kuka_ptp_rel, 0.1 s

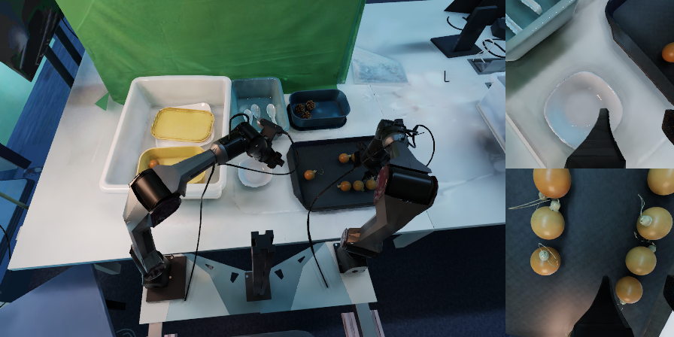R joints -22 89 -56 2 62 56, 253 -393 87, -1 1 -100, -98 -20 1, 51. L joints -53 107 -92 4 54 -15, 290 -66 155, 28 -30 -91, -64 -76 5, 51. Camera -179 15 893, 51 -3 -86, -7 -100 -1

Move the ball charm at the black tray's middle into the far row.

R: PTP_REL {A1 3.40, A2 -0.26, A3 0.24, A4 0.01, A5 -0.13, A6 3.50}
R: GRIP(51.6)
L: PTP_REL {A1 2.72, A2 -3.50, A3 2.33, A4 0.01, A5 1.88, A6 -0.69}
L: GRIP(52.2)
